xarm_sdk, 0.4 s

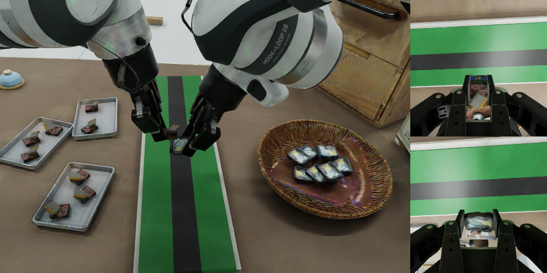R 451 -3 112, -3 43 -90, -100 -4 1, 42. L 448 51 144, 1 -25 -97, 100 5 0, 25. Camera 6 -17 516, 75 -3 -66, -1 -100 3
right.set_servo_cartesian([450.9, -2.6, 112.4, 179.5, 25.4, -87.7])
right.set_gripper_position(404)
left.set_servo_cartesian([448.1, 51.2, 144.1, 179.9, 14.2, 92.9])
left.set_gripper_position(242)

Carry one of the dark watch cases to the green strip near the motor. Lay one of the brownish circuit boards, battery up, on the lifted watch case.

right.set_servo_cartesian([450.6, -2.8, 112.3, 179.5, 25.4, -87.7])
right.set_gripper_position(11)
left.set_servo_cartesian([448.8, 32.4, 131.1, 180.1, 14.2, 92.9])
left.set_gripper_position(0)
